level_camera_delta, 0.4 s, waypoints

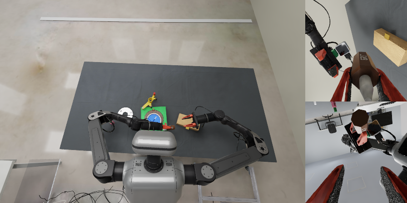R 210 926 216, -98 12 -17, 14 -23 -96, 50. L 106 981 194, 93 38 0, -37 90 24, 30. Camera 1225, 0 93 37, 100 0 0

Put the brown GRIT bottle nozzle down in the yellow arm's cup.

R499502499499499500501 L509494485501504497490
